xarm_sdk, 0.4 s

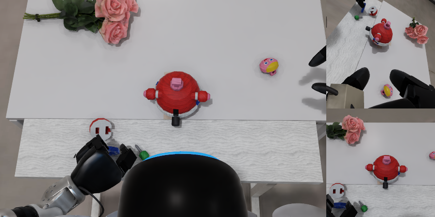R 299 -250 204, 13 82 -55, 89 15 43, 30, tips -10 57 127, -14 96 124, -48 36 55. L 195 167 54, 59 2 -81, 23 -96 14, 60, tips 23 48 125, 22 118 131, 51 47 52. Camera -1 2 845, 35 5 -93, -1 -100 -6
right.set_servo_cartesian([299.3, -249.8, 203.8, 142.0, -45.6, 128.7])
right.set_gripper_position(268)
right.move_thumb(-9.8, 57.4, 127.4)
right.move_index(-13.9, 95.9, 124.3)
right.move_middle(-47.5, 36.4, 55.3)
left.set_servo_cartesian([195.1, 167.5, 53.8, 170.0, -34.7, 19.0])
left.set_gripper_position(540)
left.move_thumb(23.4, 48.4, 125.4)
left.move_index(22.1, 118.4, 131.0)
left.move_middle(51.4, 46.8, 52.1)

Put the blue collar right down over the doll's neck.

right.set_servo_cartesian([299.3, -249.8, 203.8, 142.0, -45.5, 128.6])
right.set_gripper_position(329)
right.move_thumb(-9.6, 58.0, 127.3)
right.move_index(-13.8, 95.5, 124.2)
left.set_servo_cartesian([194.9, 172.4, 33.7, 176.1, -41.9, 8.8])
left.set_gripper_position(587)
left.move_thumb(23.3, 48.9, 125.4)
left.move_index(22.0, 117.8, 131.0)
left.move_middle(51.4, 46.8, 52.0)
